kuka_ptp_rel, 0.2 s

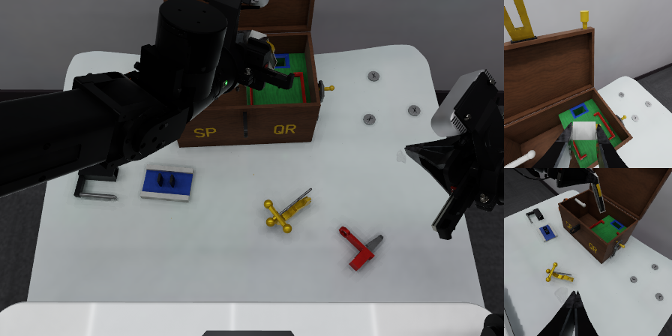R joints 3 41 37 -38 -36 -32, 223 -195 251, 56 61 -56, 75 -66 4, 0. L joints -41 97 63 12 -10 -8, 399 -20 247, 77 -49 -42, -50 -86 8, 22. Camera 5 2 691, 43 -2 -90, -5 -100 0

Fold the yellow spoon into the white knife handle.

R: PTP_REL {A1 -2.79, A2 -1.74, A3 0.05, A4 -2.94, A5 2.66, A6 1.59}
L: PTP_REL {A1 -0.98, A2 6.94, A3 10.23, A4 -7.49, A5 -5.23, A6 -4.06}
L: GRIP(10.4)
